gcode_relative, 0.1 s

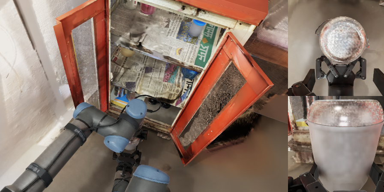R 429 74 139, 96 17 -23, 17 -99 0, 78. L 406 71 280, 4 1 -100, 18 -98 0, 88. Camera 13 10 1254, 55 7 -83, 31 -94 13

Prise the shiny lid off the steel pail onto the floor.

T1 G91 G1 X0.0 Y0.0 Z0.0 A0.0 B0.0 C0.0 S38.3
T2 G91 G1 X2.5 Y-0.2 Z-10.3
